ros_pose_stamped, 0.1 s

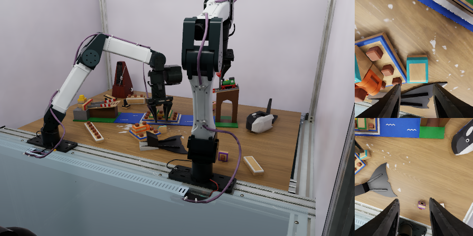R 255 -257 263, 27 12 -95, 35 -94 -2, 35. L 266 -29 59, -19 -18 -97, 69 -72 0, 39. Camera -722 -550 503, 85 38 -37, 41 -91 0
right_pose: {position: {x: 0.2549, y: -0.2574, z: 0.2630}, orientation: {x: -0.973, y: -0.176, z: -0.146, w: 0.036}}
right_gripper: {position: 0.0346}
left_pose: {position: {x: 0.2661, y: -0.0295, z: 0.0593}, orientation: {x: 0.921, y: 0.368, z: -0.121, w: 0.049}}
left_gripper: {position: 0.0388}

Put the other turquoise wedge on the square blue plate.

right_pose: {position: {x: 0.2549, y: -0.2575, z: 0.2630}, orientation: {x: -0.973, y: -0.176, z: -0.146, w: 0.036}}
left_pose: {position: {x: 0.2652, y: -0.0346, z: 0.0445}, orientation: {x: 0.922, y: 0.365, z: -0.120, w: 0.051}}
left_gripper: {position: 0.0380}
